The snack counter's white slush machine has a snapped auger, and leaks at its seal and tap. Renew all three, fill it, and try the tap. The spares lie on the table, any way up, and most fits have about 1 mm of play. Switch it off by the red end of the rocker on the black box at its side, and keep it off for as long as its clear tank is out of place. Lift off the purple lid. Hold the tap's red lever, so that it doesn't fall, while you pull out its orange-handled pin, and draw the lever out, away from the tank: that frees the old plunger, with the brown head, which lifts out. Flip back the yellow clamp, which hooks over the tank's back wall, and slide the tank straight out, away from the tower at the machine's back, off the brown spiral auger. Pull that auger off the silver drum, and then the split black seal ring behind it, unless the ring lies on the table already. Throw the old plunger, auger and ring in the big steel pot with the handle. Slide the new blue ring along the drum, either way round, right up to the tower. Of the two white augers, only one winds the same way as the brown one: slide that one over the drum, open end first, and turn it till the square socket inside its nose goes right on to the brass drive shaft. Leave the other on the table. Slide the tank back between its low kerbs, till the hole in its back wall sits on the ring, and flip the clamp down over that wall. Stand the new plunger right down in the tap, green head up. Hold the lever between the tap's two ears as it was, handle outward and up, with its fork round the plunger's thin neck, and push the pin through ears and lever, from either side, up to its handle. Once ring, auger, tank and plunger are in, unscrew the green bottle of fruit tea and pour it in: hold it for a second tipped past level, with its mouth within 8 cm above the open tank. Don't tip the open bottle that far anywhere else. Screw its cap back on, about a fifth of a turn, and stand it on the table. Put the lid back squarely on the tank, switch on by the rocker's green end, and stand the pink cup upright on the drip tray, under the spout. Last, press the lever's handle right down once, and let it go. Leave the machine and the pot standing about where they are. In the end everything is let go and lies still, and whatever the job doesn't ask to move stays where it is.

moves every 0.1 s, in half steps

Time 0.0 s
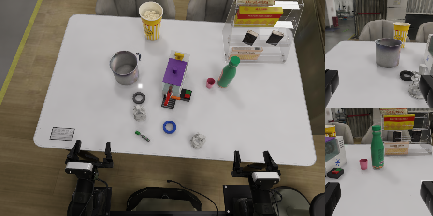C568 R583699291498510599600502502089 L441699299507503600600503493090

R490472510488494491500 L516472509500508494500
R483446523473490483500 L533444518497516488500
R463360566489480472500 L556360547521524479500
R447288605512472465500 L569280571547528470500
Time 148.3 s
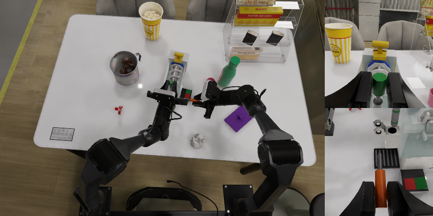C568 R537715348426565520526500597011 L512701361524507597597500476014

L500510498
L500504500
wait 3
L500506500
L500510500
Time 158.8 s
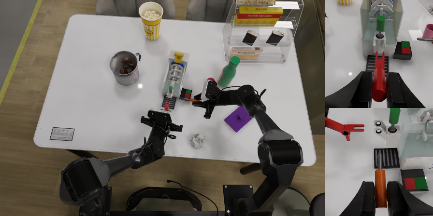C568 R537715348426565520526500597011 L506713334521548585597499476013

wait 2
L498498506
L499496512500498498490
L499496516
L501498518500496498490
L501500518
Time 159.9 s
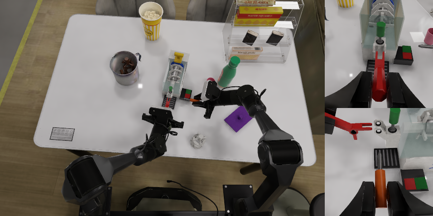C568 R537715348426565520526500597011 L507713337520547586597499478013

L496498504
L496498504
hold
hold
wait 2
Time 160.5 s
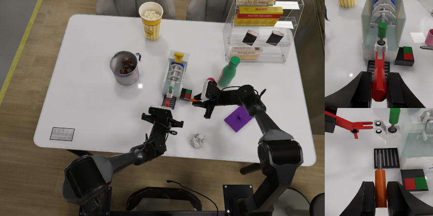C568 R537715348426565520526500597011 L506713338520547586598499479013

hold
L502500504
L504500508
L507500512500498498490
L507502512
L504504508
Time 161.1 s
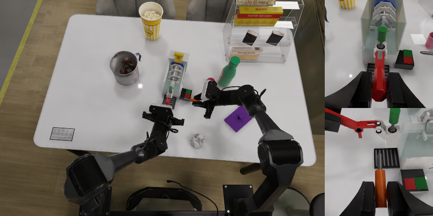C568 R537715348426565520526500597011 L507713340519546587598498480013

L502504504
L502504500
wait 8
R486504507 L506500508498504500490
R473510513504502498490 L509502518498506500490
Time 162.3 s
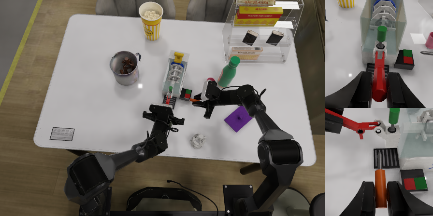C568 R536715348426565520526500597011 L507713340520547586598497479013

R479508515 L509502516
R473508515 L509498518
R473506515 L505496518500504502490
R473504515500504502490 L505494518
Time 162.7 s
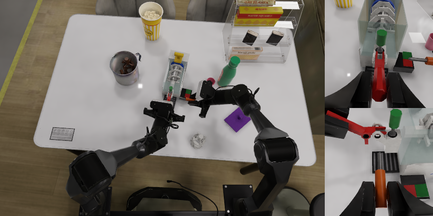C568 R532717350427566520526499597011 L508714344521548585597497478013

R478502511 L505496514
R482502509 L503496512
R484500507 L503496512
R482502507 L501494514502502502490
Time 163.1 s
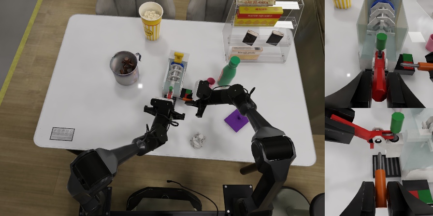C568 R529718350427565520526500597011 L508714346521548585597497477013

R482502507500502502490 L501494514
R480502507 L501492514504502504490
R486498507 L498492510
R492496506 L498494506
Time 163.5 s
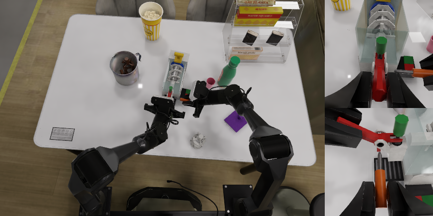C568 R527719350427565519526500597011 L509714347522547585597499476013

R496494506 L498494504
R498496506 L498494502
R498496506 L498492502
R498496504 L498492502
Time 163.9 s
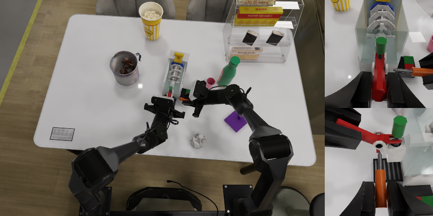C568 R526719351427565520527500596011 L509714348522547585597499476013

R500496502 L498494502
L498494500
L498496500
L498496500
L500496500
L500496500
L498496500
hold
R494498502 L500496500
R488498503500496500490 L500496502
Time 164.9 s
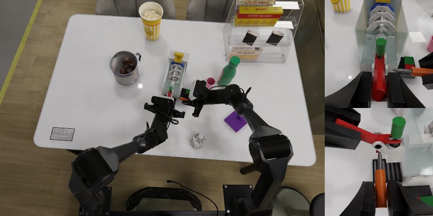C568 R526719351427565521527500596011 L509713348522547586597500476014

R488498505 L500496502
R492502500
R496508496
R498510494
